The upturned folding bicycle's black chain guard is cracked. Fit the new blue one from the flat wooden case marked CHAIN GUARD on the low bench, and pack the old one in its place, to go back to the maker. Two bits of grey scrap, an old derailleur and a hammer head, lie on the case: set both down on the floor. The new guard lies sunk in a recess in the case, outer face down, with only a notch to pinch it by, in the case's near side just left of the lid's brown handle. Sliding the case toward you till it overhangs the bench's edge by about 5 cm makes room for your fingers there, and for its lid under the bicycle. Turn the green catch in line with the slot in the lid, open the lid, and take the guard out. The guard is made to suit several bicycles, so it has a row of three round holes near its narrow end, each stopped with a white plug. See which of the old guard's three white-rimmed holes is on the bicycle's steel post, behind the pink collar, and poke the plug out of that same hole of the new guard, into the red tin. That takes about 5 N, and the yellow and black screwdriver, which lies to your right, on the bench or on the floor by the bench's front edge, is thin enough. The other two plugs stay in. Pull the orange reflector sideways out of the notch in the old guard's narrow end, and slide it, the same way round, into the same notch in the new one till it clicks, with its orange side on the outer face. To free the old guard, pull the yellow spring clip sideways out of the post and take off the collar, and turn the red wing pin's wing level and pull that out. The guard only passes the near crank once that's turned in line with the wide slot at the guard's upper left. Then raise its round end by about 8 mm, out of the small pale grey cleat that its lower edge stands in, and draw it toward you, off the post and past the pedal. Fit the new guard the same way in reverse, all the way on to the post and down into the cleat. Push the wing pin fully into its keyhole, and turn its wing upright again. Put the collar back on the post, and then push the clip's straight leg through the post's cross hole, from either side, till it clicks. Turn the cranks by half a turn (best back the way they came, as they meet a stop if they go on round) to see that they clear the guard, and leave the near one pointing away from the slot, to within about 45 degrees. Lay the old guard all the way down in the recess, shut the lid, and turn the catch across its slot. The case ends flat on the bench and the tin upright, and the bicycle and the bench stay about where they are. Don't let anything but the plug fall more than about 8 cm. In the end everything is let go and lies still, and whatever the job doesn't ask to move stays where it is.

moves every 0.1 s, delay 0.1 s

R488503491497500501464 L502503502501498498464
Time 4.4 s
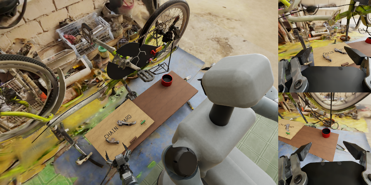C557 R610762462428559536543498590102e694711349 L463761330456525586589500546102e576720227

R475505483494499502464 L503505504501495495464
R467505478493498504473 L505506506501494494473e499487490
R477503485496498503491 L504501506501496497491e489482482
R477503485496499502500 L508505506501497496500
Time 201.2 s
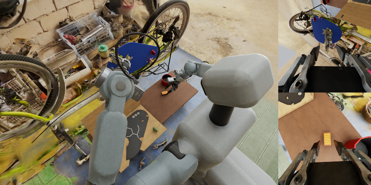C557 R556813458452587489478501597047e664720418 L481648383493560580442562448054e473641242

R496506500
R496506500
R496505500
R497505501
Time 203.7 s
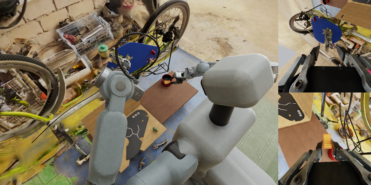C557 R555782461428568515485464592027e684697411 L481648383493560580442562448054e473641242

R503458498515499511490
R503459501516498510490
R502457503516498510490
R499455507517498509490
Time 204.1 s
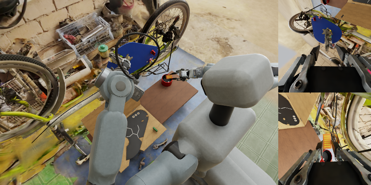C557 R556765461419551527490442581027e691691402 L481648383493560580442562448054e473641242

R497455508517498508490
R496456508518497507490
R496458509518496507490
R495459510518496505490
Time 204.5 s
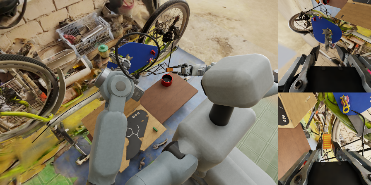C557 R555747464413534534494423563027e695695393 L481648383493560580442562448054e473641242

R495461512519497504490
R493459511519496504490
R493460511519496504490
R494460514519496503490
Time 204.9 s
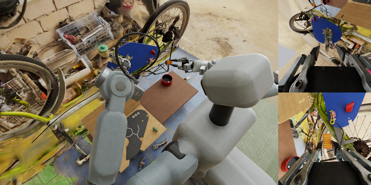C557 R553732469409520536496408540027e695696392 L481648383493560580442562448054e473641242

R494461513519496503490
R493460514520496503490
R493461513519496503490
R489472512513497502490
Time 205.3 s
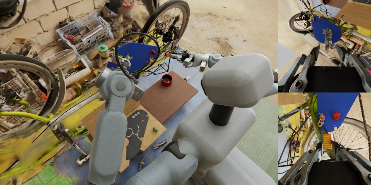C557 R550716473406507535498401513027e693696396 L481648383493560580442562448054e473641242

R486484509506499501490
R486492506503499500490
R489494504
R492495504502500501490
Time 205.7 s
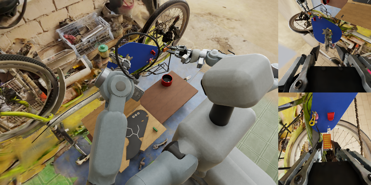C557 R545710477406502533499400503027e691693402 L481648383493560580442562448054e473641242

R494496503
R494497502
R495496503501500500490
R495496502
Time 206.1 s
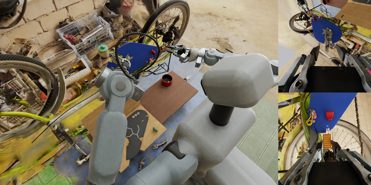C557 R543709478406501533499400502027e689691406 L481648383493560580442562448054e473641242

R495496503502499500490
R496497502
R498498502
hold
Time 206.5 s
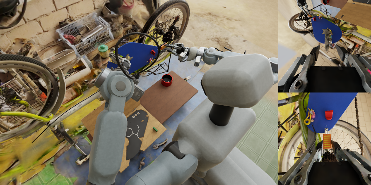C557 R541707479405501532499400500027e688688408 L481648383493560580442562448054e473641242

hold
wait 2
R498500499
R496500498
R495500497
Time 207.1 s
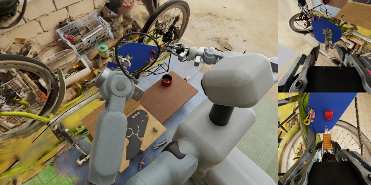C557 R541707479405500532499400500027e688688409 L481648383493560580442562448054e473641242

R494499495
R495500495
R495500495
R495500495
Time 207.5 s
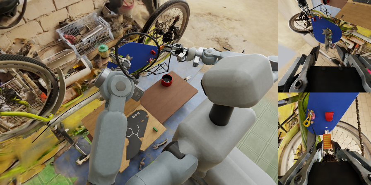C557 R539707478405501532499400500027e687686411 L481648383493560580442562448054e473641242

R495499495
R497499497
R499499498
hold
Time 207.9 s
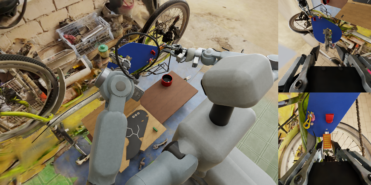C557 R538707476405501532499400500027e687685411 L481648383493560580442562448054e473641242

hold
R498500498
R496500497
R494500495
R492499493
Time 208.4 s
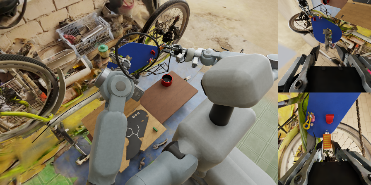C557 R537707476405500532499400500027e687684412 L481648383493560580442562448054e473641242

R492499492
R493500492
R494500494
R495500495
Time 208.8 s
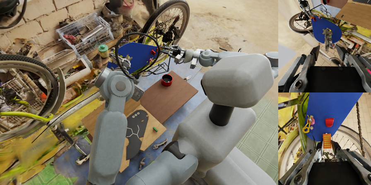C557 R534707474405500533500400500027e685682414 L481648383493560580442562448054e473641242

R494500493
R494500493
R495500494
R497500496
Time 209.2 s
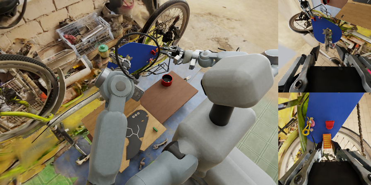C557 R532707472405500533499400500027e684679416 L481648383493560580442562448054e473641242

R499500498
R499500498
R499500498
R499500498
R499500498
R499500498
R499500498
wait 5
R500500499500500500517 L500509512
R500500499500500500517 L500518523501500500500
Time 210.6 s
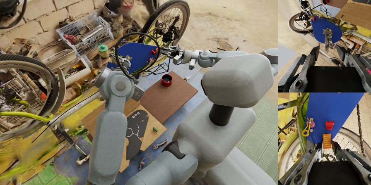C557 R532707472405500532500400500028e684680416 L481648384493559580442563448054e473640243

R514502494499500500515 L500524524
R530505495498502500505 L500521520
R532501497497503502500 L499515516
R521511494492502503500 L499517518
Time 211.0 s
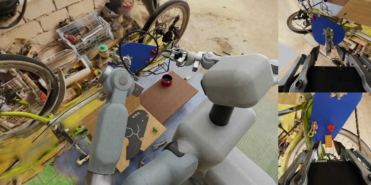C557 R538709467405501531499400502043e689691406 L481654393493559581442563449054e471637247

R514526493485502504500 L498519522e492495517
R508524495488501503500 L499515515e493498514
R505526495488501502500 L501506506500500499460
R504531495483502503500 L500499502501500500460
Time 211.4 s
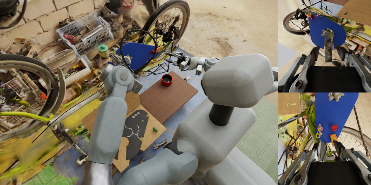C557 R542716463405502531504402518043e692696398 L480660399493559580442563448049e470635252

R503525498488502502500 L500500501500500500460
R502525497488501502500 L501500500500500500475
R502529495484501504500 L501500500500500500485
R503524498489501502500 L501500500500500500485
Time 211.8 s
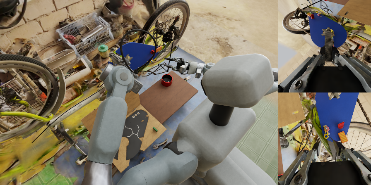C557 R542726460405504531508408537043e692697399 L480660399493559580442563448016e469636252

R500523498489501501500 L501500500500500500485
R497527496484500502500
R493532492481499502491
R490532493480499501491
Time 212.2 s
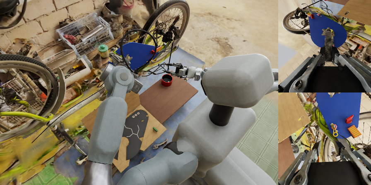C557 R541736456404507529511418556042e690699400 L480660399492559581442563448016e469636252

R486529492481498501493
R484526492481497501500
R482524493481497501500
R480522494481497501500
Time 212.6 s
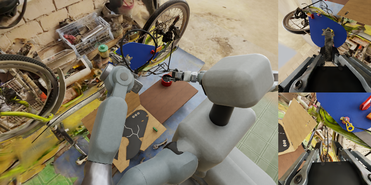C557 R534747451403513521509437578035e686706403 L480660399492559580442563448016e469636252

R477522494481496501500
R475520494482496500500
R474519495482496500500
R472518494482495500500
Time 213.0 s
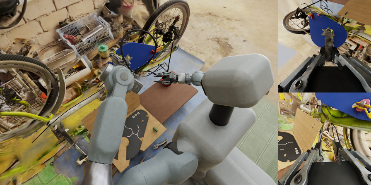C557 R525754446402516510503461592035e678718404 L480660399492559580442563448016e469636252

R472519495481495500500
R472518495481495500500e468532501
R484512499489498500500e480520499
R485511500491498500500
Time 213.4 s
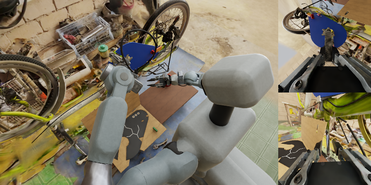C557 R514760441401516497495485599035e668729405 L480660399492559581442563448016e469636252

R484513498489497499500
R483513497488497499500
R490508501493499500500
R492508501494500500500
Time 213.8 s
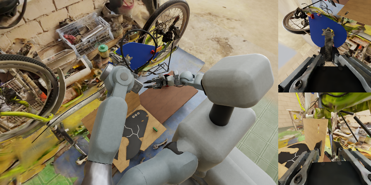C557 R508764440402516491491499600035e661734406 L480660399492559581442563448016e469636252

R492508499493499499500
R491508498494498499500
R492506501495499500500
R494507501495500500500
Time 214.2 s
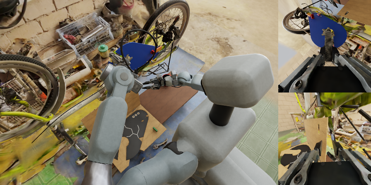C557 R505765438402515487488506599035e657736406 L480660399492559581442563448016e469636252

R495507500496500499500
R495506500496499499500
R495505500496499500500
R496506501496500500500
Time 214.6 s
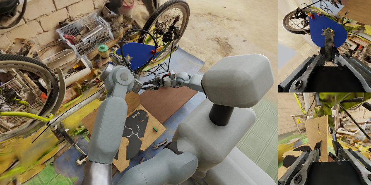C557 R503767438402514485487511598035e654738407 L480660399492559581442563448016e469636252

R498505501
R499503501
R499502502
R499502502
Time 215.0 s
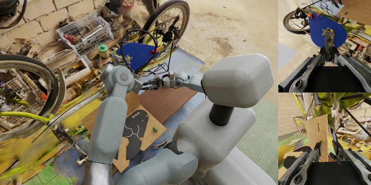C557 R502767437402513485486513598035e653738406 L480660399492559581442563448016e469636252

R500502501
R500503501
R500502501
R500502501
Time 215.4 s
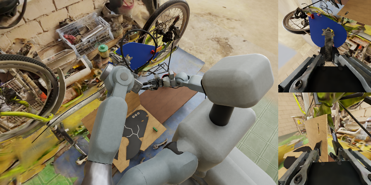C557 R502768438402513485487514598035e653739407 L480660399492559581442563448016e469636252

hold
hold
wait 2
R486502497 L509494508500501498490
R471505493 L517489515500502496490
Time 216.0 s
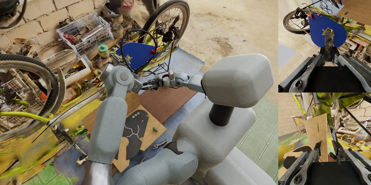C557 R501768438402514485487514598035e652739406 L480660400493559580442563448016e470635252

R473503493 L515490514500503497490
R482501491504500500500 L517493515500503497490
R485501489507499500500 L522492520500503495490
R500495477511497502500 L524494522500503495490e496489525
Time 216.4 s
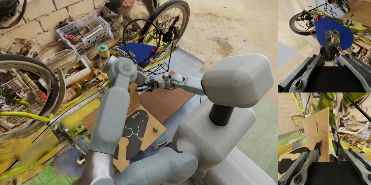C557 R492770435402515485487511599035e647742406 L488655406499559581444567451016e470629258

R516491474515497503500 L522497520499503496490e495493524
R520493477512497502500 L516500515499502497490
R519494475512496503500e522494490 L516502515500502497490
R522494472514496503500e525493488 L519504518500502496490
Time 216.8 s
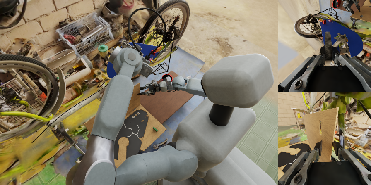C557 R497768427402515484483492598035e653740405 L496653413505559581446570453016e469625266

R519495476511497502500 L516504515499502497490
R520496475512496503500 L515507515499502497490
R523498474515496504500 L518509517500502496490e494501521
R520501478511497502500 L515509515500502497490e493503519
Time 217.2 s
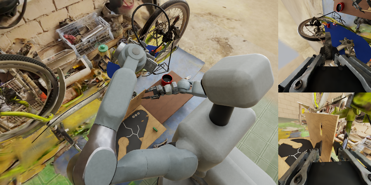C557 R505767417403514482479473594035e661737401 L504654420510558581448572455016e469622273

R519503477512497501500 L515511515500502497490
R522506476516496502500 L517514517500503496490
R517505480510496501500 L512512513499502497490
R516509482511497499500e513494492 L512515513500500498490
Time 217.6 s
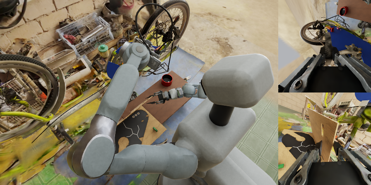C557 R513769408403516481475455586035e669732399 L511658426516557581450575457016e468622281

R518512481517496498500e515492491 L516520517502499498490
R520515478518495497500 L518526519502500497490e492509524
R518515481518494498500 L516528517502500497490e490513524
R516516482518494498500 L513531516502500497490
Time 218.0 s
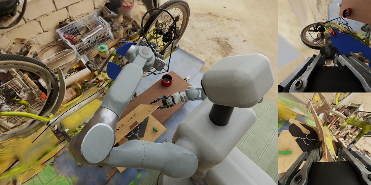C557 R520776401405524479468437571035e674728396 L519666432518554582453578459016e466623288

R515518483518494497500 L511532514502500498490
R514518484517494497500 L509534512502500498490
R514517485517493498500 L507535510503499497490
R513519485517492498500 L504536508503499497490e488524516
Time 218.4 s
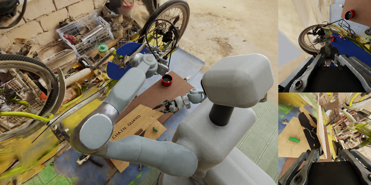C557 R526784395408534479460422549035e678725396 L524678437521550584456581462016e463628296

R512520486517492498500 L502537506502500498490e487527515
R511520487517492499500 L499537504502500497490
R511520487517492499500 L497537503502499497490
R511522488517491498500 L494538500502499497490
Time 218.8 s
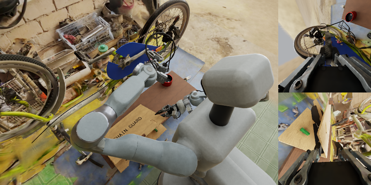C557 R531792390412542478454414522035e679724396 L526692439523547585459584465016e459637301

R511523488517491497500 L492538498503499497490
R509524490516490498500e499504496 L489536496503499497490e488532496
R508524490516490498500e497506496 L487537494502499498490e488534493
R507525492514491498500 L484536491502499497490
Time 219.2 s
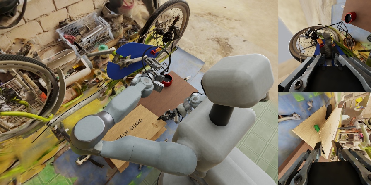C557 R535803387417551478449414493035e679724395 L524705437525542587463588469016e455647300

R506524492513491499500 L481536489502499497490
R504523493511492499500 L478536486501499498490
R503522494509493499500 L476534485500499498490
R501512496505496500500 L482523490
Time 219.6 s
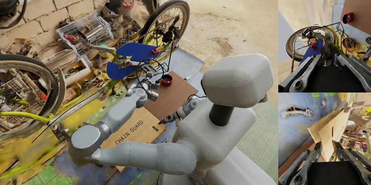C557 R538813384421557479449419471035e677726395 L519717433527537589467590473016e452657295

R503503500 L483518491500498499490e498515484
R504499502 L482517490e498516482
R505499504 L482517489501498499490
R504499504 L485513492
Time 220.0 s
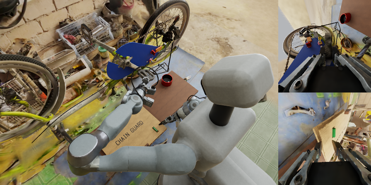C557 R539815385421558479450420468035e677726395 L514723429528535589469591474016e451662288

R505499505 L489509496
R506499505 L493506499
R507499505 L494505500
R504499503 L494505500
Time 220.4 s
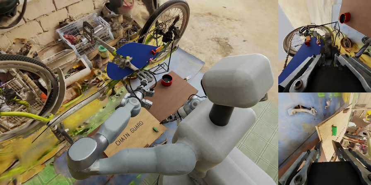C557 R541815387421558479450420468035e678725396 L513724427528534590470592474016e451663286

R504500502 L494505500
R505500502 L494505500
R506500504 L494505500
R506500504 L494504500
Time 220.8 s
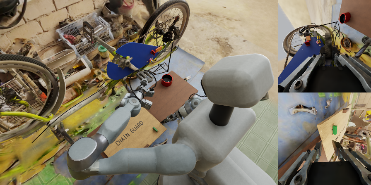C557 R543815388421558479450420468035e678723397 L513724427528534590470592474016e451663286

R504500503 L494504500
R503501501 L495504500
L495504500
L495504500
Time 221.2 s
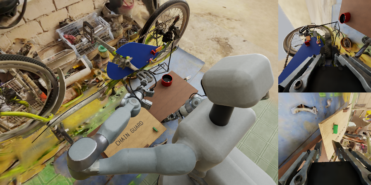C557 R544815389421558479450420468035e679722398 L513724427528534590470592474016e451663286

L495504500
L495504500
L495504500
L495504500
L495504500
L495504500
L495504500
L495504500
L495504500
L495504500
R500485499502497497509 L495504500499499500535
R500470499503495494509 L495504500499499500535
R496469500502495497507 L496502501500500500530
R491481498503494496500 L493491490501501500511
R490493497504492491500 L484485479
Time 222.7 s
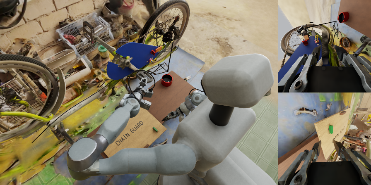C557 R545808389427564476446425462043e679718402 L510726426527535590470591473048e452664284

R485491496503492492500 L482484477
R484492496504492492500 L484484477
R485496496504491491500 L483484475
R484494495504491493500e471512520 L483484477e511509459
